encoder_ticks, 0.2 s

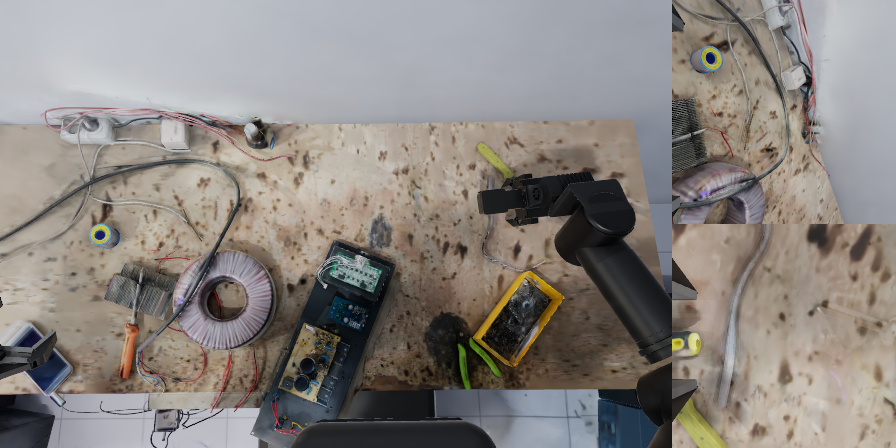R joints -34 -48 50 -77 27 13 62, 499 -345 59, 20 6 -98, 97 12 20, 59. L joints 29 22 61 -114 1 28 -86, 255 535 256, 70 -41 -58, -50 -86 0, 107. Camera 212 39 1026, 24 0 -97, 0 -100 0
1663,1507,2620,1171,2356,2191,2758,59,2374,2296,2745,749,2059,2371,1071,107

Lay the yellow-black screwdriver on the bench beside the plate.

1641,1500,2625,1209,2375,2169,2762,60,2374,2296,2745,749,2059,2371,1071,107
